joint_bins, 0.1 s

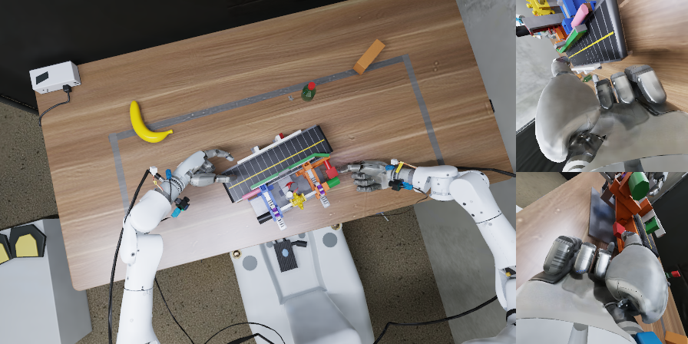R joints -59 -54 -7 -97 82 -58 8, 447 -183 64, 8 99 6, -2 -6 100, 23, tips -61 -147 229, -59 -178 228, -28 -145 132, -7 -147 129, 13 -153 122. L joints 35 54 25 -96 -22 20 -42, 530 137 158, -43 -75 -50, 78 -4 -62, 61, tips -73 133 219, -76 208 220, -33 152 123, -12 154 120, 8 159 113. Camera 404 98 1133, 10 -3 -99, -28 -96 0

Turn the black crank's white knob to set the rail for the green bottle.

126 123 128 129 122 134 139 80 128 129 128 128 127 128 128 128 128 128 128 128 128 128 128 128 128 128 128 128 128 128 166 128 128 128 128 128 128 128 128 128 128 128 128 128 128 128
